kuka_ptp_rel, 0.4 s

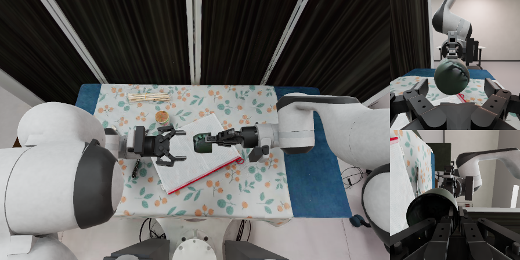R joints -24 27 20 -132 76 96 68, 447 -32 187, -8 100 -4, -1 4 100, 6. L joints -15 29 24 -137 -90 78 119, 433 60 162, 5 -100 0, -100 -5 0, 85. Camera 189 10 864, 40 2 -92, 3 -100 -1

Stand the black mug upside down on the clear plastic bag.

R: PTP_REL {A1 -0.08, A2 -0.29, A3 0.09, A4 -0.32, A5 0.28, A6 0.17, A7 -0.03}
R: GRIP(0.1)
